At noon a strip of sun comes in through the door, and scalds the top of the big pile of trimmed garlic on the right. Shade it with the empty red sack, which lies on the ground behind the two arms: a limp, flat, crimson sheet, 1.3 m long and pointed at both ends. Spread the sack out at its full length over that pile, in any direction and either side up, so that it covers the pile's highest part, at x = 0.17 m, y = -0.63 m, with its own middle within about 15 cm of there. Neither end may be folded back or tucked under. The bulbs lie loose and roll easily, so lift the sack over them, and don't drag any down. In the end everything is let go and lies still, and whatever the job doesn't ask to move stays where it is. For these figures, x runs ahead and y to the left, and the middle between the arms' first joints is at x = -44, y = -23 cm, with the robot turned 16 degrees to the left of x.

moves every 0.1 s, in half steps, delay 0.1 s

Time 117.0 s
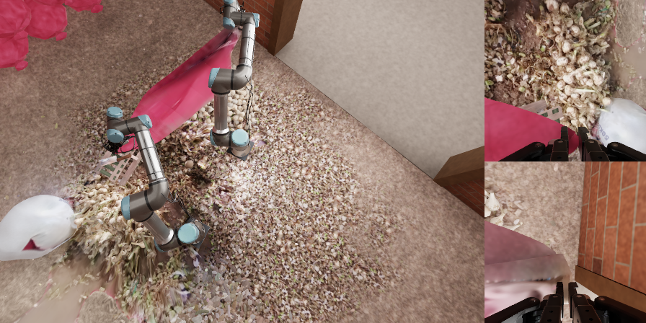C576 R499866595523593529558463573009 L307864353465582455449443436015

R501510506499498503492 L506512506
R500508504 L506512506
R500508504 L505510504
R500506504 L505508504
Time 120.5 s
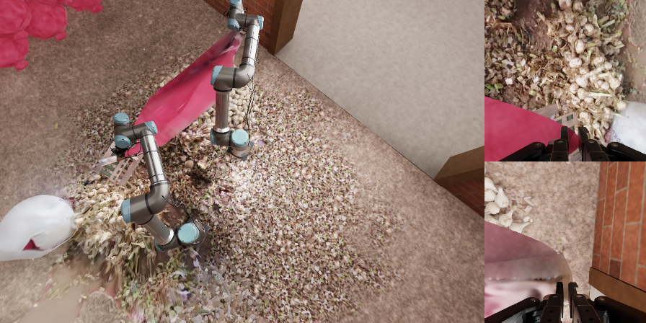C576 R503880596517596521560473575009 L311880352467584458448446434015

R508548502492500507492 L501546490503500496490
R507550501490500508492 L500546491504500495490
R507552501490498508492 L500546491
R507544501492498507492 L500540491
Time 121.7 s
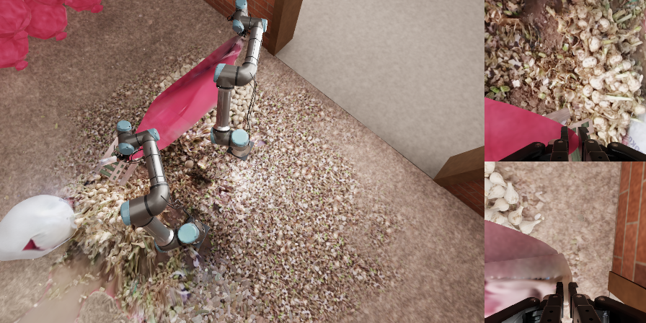C576 R505896597508599511561486578009 L310897350470587461446451432015

R502542503491500505492 L496540493
R502542503491500505492 L496540493503500498490
R502544503492500507492 L496542493503500498490
R502546503492500507492 L496546493505500497490
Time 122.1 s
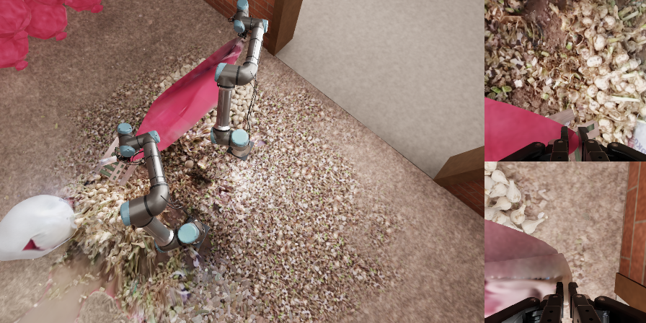C576 R505902598506600507562491578009 L310902349470588462445452431015

R502546503492500507492 L496548493
R504548503490500508492 L495550496504500495490
R504548503490500508492 L495550496
R504542503492500507492 L495544496
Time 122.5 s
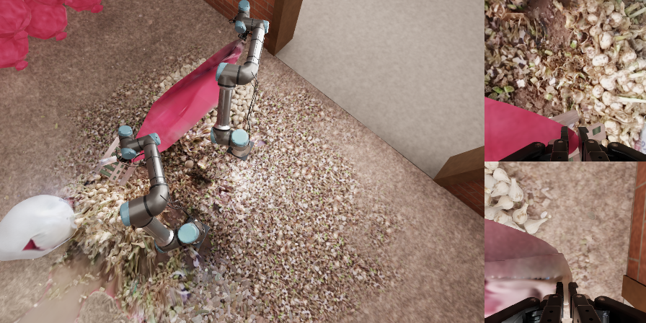C576 R506908598503600503562496578009 L310908349472589464445455430015

R501540502492500507492 L497544495503500496490
R501540502492500507492 L497544495
R500540500492500507492 L498548497505500497490
R500542500492498507492 L498550497505500497490
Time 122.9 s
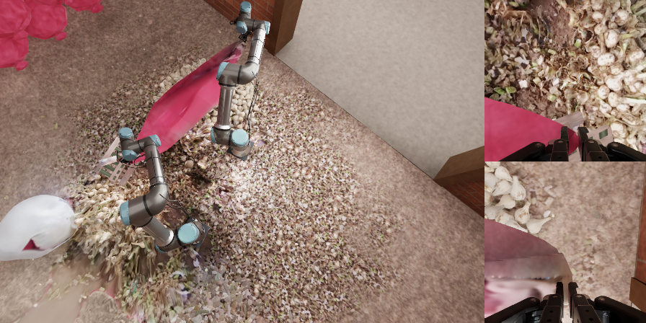C576 R506912598500600501562499578009 L309913349473590465444456430015

R500544500492498507492 L498550497505500497490
R501544502492498507492 L498550497504500495490
R501544502492500507492 L498550497504500495490
R501538502492500507492 L498544497
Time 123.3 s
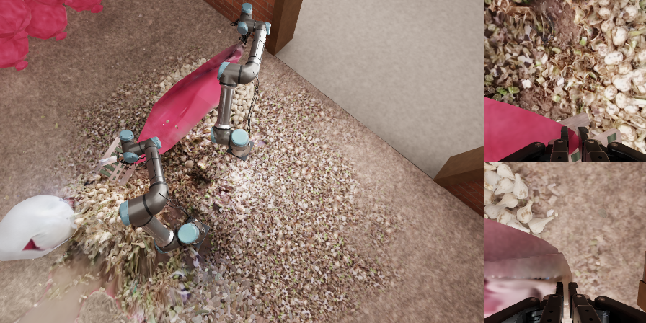C576 R506917598497600497562504579009 L309918349474591467444458429015

R500538500491500505492 L498544497504500495490
R499536498491500505492 L499546498
R499538498491500505492 L499548498504498495490
R499538498492500507492 L500550500504498495490
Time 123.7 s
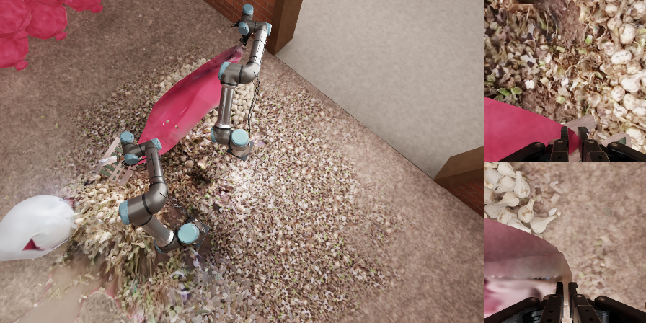C576 R506922598495600494562508578009 L309925348476592469443460428015

R497538499492500507492 L502550499505500497490
R497538499492500507492 L502550499505500497490
R497540499492500507492 L502550499505500497490
R499534498494500506492 L502544499504500495490
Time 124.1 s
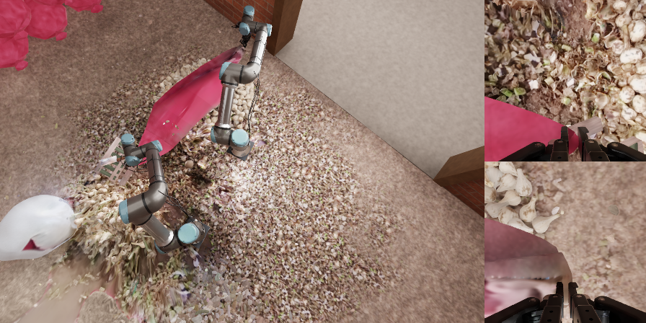C576 R506926598493599491562512578009 L309930349477593471443463427015

R498534497494500506492 L500544500504500495490
R498534497494500506492 L501544502504500495490
R498534497494500506492 L501546502504500495490
R498536497494500506492 L504548503504500495490
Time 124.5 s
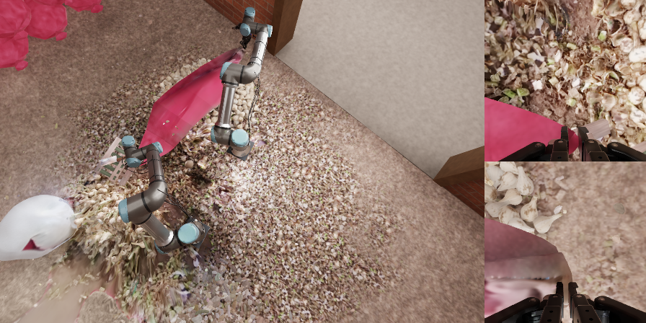C576 R506930598490599488561515577009 L309935349479594472442465427015

R496536497493500504492 L504550503506500494490
R496536497493500504492 L504550503506500494490
R496536497491500505492 L504552503507500496490
R498532497494500506492 L504544503505500497490
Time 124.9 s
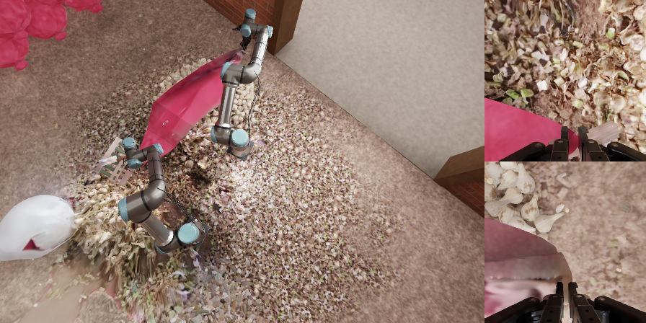C576 R505935597488598486561519577009 L310941349480595474441468426015

R497532495494498506492 L504544503505500497490
R497532495494498506492 L505544504504500495490
R497534495494498506492 L505546504504500495490
R495534496494500506492 L506548506506500494490
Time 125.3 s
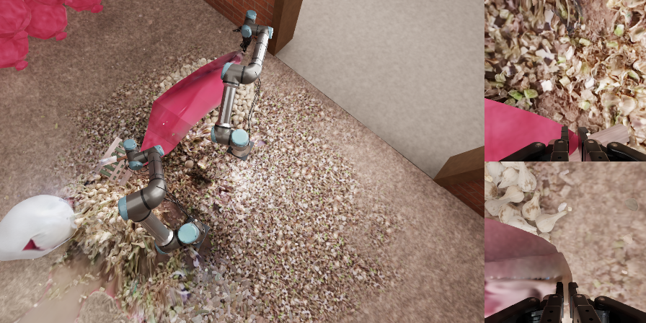C576 R505938597486598483560522577009 L310946350482595477441470425014

R495534496494500506492 L506550506506500494490
R494534494494500506492 L506550506506500494490
R494534494491500505492 L506550506506500494490
R495530496493500504492 L505544504505500497490
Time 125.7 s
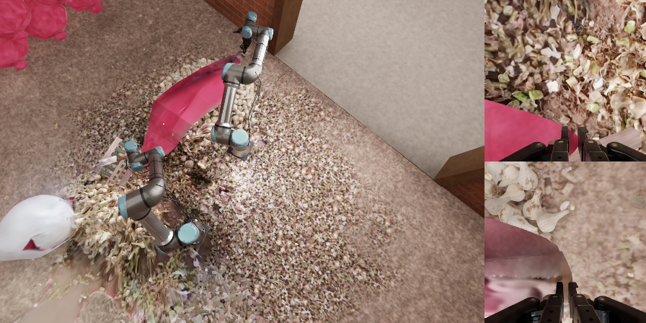C576 R505943596484597480560526576009 L311953351484597479440474424014

R495532496493500504492 L506544506505500497490
R496532493494500506492 L506544506505500497490
R496534493494500506492 L507546508506500494490
R496534493492500507492 L508546510506500494490
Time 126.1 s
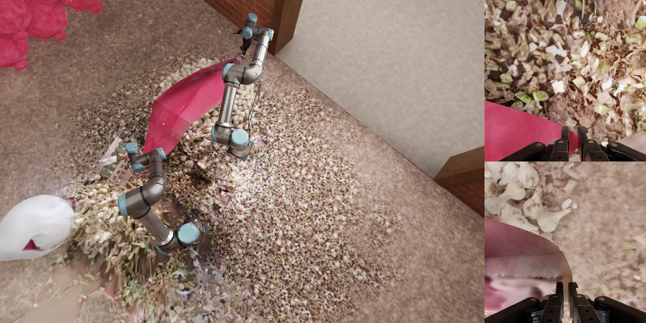C576 R504947596482596477559529575009 L312958352485597481440476424014

R494536494492500507492 L508548510506500494490
R494536494492500507492 L508548510506500494490
R494536494492500507492 L508548510506500494490
R494532494494500506492 L507542508504500495490
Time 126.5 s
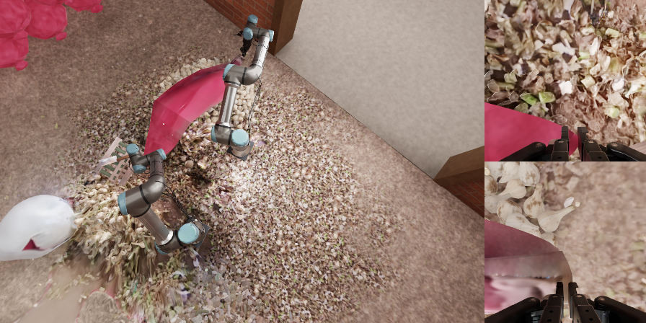C576 R504950595480595475559532574009 L313963353487598484439479423014

R494530494494500506492 L507540508504500495490
R494528494493500504492 L507536508
R494526494493500504492 L507534508505500497490
R494524494495500503492 L506532506
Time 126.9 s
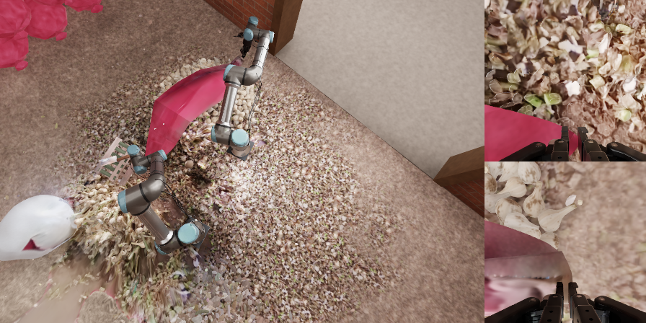C576 R503954594478594472558535573009 L314968354489598486439482423014

R495522496496500505492 L506528506
R495520496 L505526504503500498490
R497518495496500505492 L505524504
R498518497 L505522504503500496490
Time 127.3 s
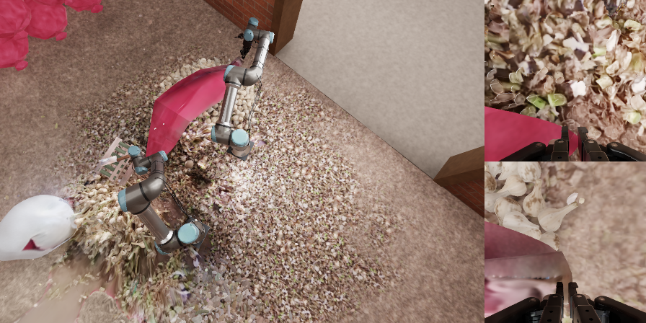C576 R502957594476593471558538572009 L314972355490599487439484423014

R498516497 L505520504
R498514497 L505518504
R496512497497498502492 L504514503
R496512497 L502512503503500498490
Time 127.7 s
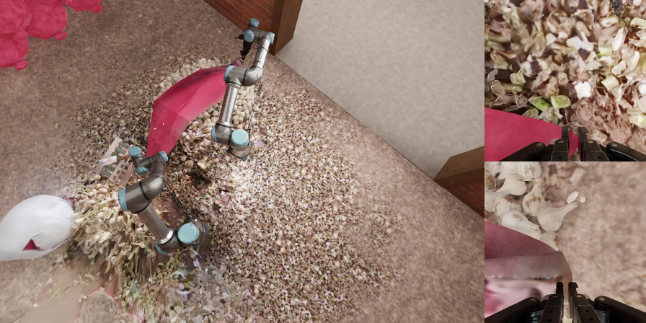C576 R502958593475592469557539572009 L315974356491599488439485422013

R496512497 L502510503
R496510497 L502510503
R496508497 L501510502
R496508497498500501492 L501510502
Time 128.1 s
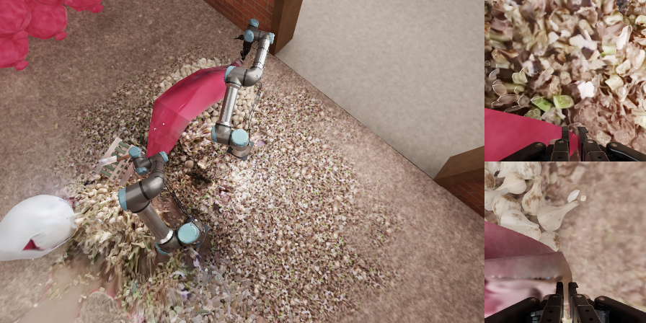C576 R502960593475592468557540572009 L315975356492599489439486422013

R496508497 L500510500
R496510497 L500510500
R496508497497500502492 L501508502
R497508499 L501508502
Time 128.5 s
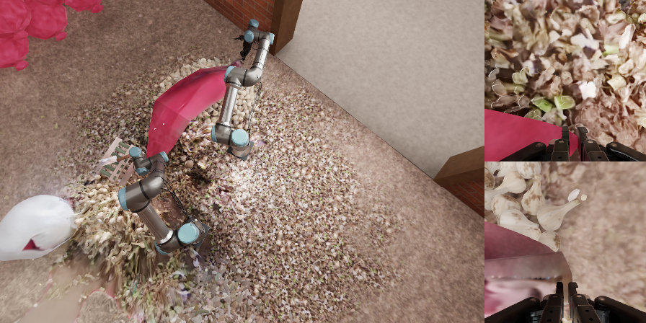C576 R502960593475591468557541572009 L315976356492599489439487422013

R497506499 L503508501502500499490
R497506499 L501508502
R499506498 L502508503
R499508498 L503508501
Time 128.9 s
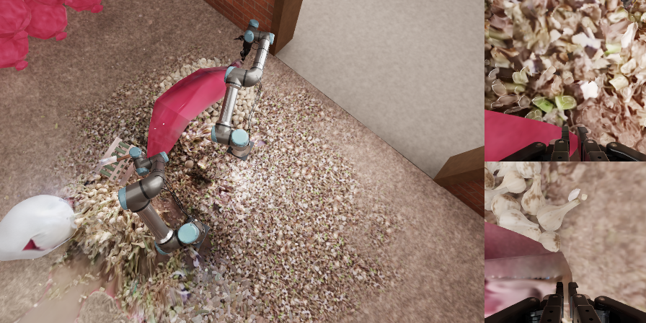C576 R502961593474591467556542571009 L316977357492599490439487422013

R499506498 L503508501
R499506498 L502506499
R497504499
hold
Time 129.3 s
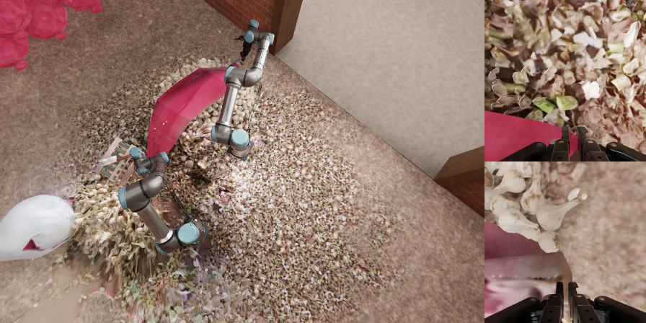C576 R502962593474591467556542571009 L316978357492599490439487422013

hold
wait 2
R504502507503500498527 L500500500502500499522
R510502513509500495527 L500500500502500499522
R514496517513500490527 L496492497502500499522
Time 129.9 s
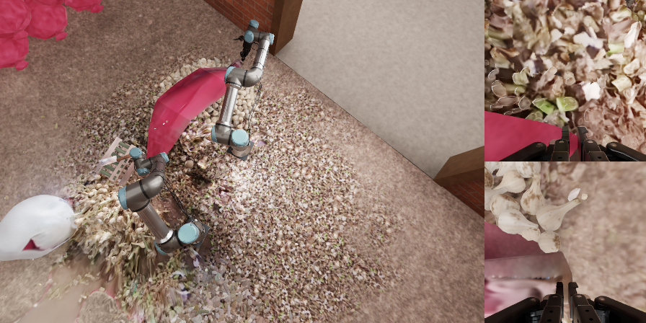C576 R502962593474591467556542571009 L316978357492599490438488422013

R518484520516500489527 L494486494500500500522
R524446526523500483522 L493454488500500500513
R527418528527500478506 L494422485
R535378526532500475500 L502380478
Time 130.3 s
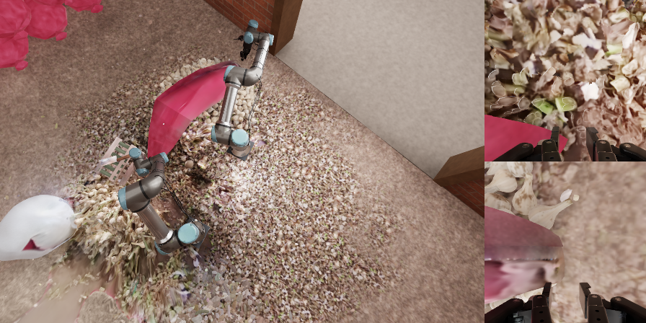C576 R504961595478594473558535574035 L316977356493599491438488422035

R541350525535500472500 L511350471
R545332516535500472500 L527330462
R537366509527500478500 L524364468
R538362502525500479500 L535358464
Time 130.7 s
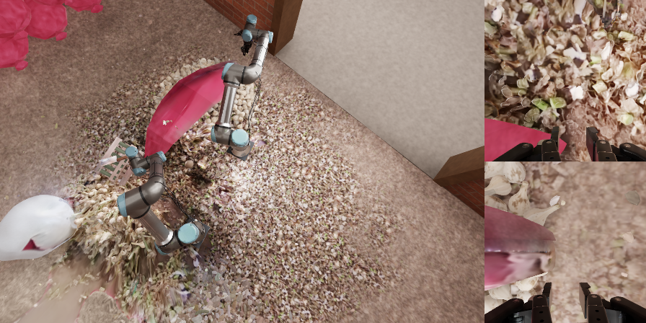C576 R509943598490599487561516578035 L317958352493599491438488422035

R528400501519500485500 L528398473
R521428500513500490500 L522428481
R513456499509502495500 L512458489
R509474500 L506478494
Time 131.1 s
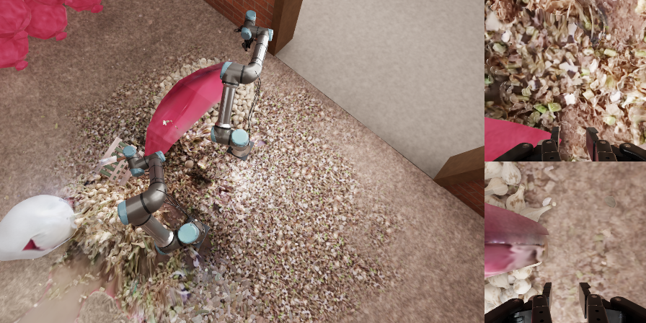C576 R511934598495600494561508579035 L320948350493599491438488422035

R506484499 L503488498
R504488500 L502494499
R503492501
R503494501
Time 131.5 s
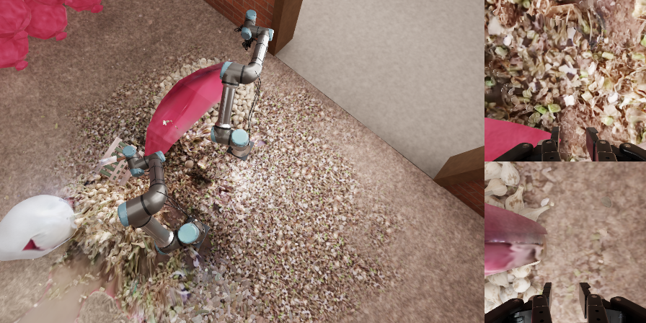C576 R512932598496600495562506578035 L321946349493599491438488422035

hold
hold
hold
hold
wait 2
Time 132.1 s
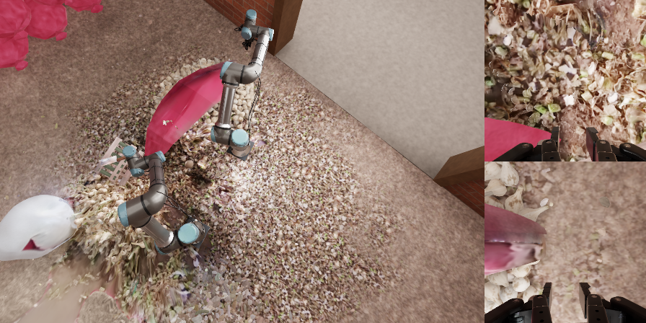C576 R512931598496600496562506578035 L321946349492599491438488422035

hold
R499504498
R499504498
R499504498
R499504498
hold
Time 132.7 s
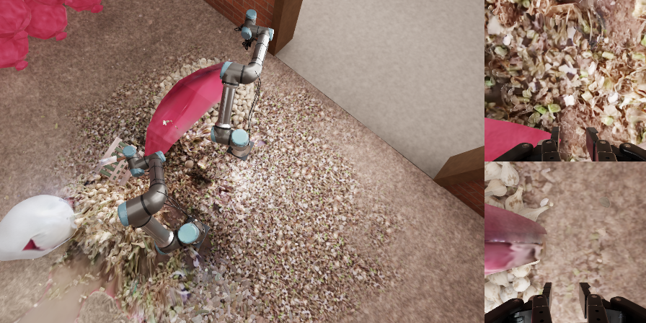C576 R512931598496600496562506578035 L321946349492599491438488422035

hold
hold
hold
hold
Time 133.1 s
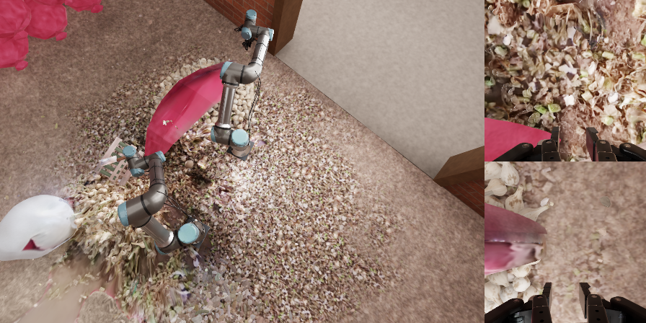C576 R512931598496600496562506578035 L321946349492599491438488422035

hold
hold
hold
hold
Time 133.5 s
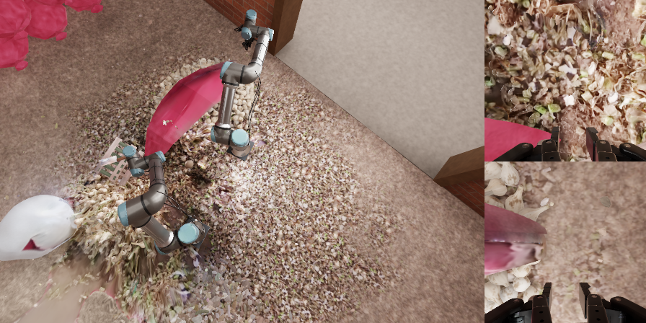C576 R512931598496600496562506578035 L321946349493599491438488422035

done
